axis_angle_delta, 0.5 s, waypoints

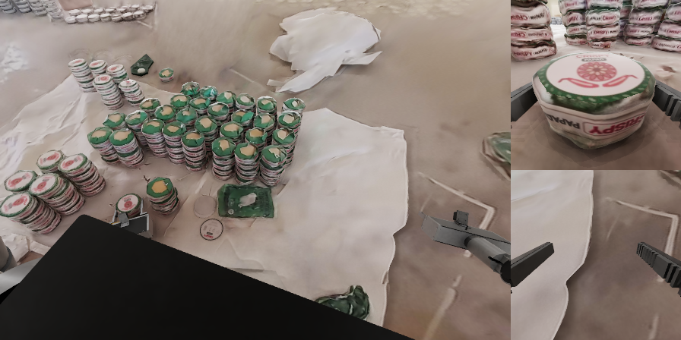R 657 -386 162, 75 1 -67, 2 -100 1, 92. L 425 654 22, 76 61 -20, 63 -78 0, 86. Base. Head 20 52. Camera 142 23 848, 58 22 -78, 34 -94 -1

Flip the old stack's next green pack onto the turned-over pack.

right position: 0.0 0.0 0.0; rotation: 0.16 0.74 -0.65 0.1
left position: 0.0 0.0 -0.3; gripper: 9.2
base: 0.0 0.0 0.0
head: -0.1 0.0
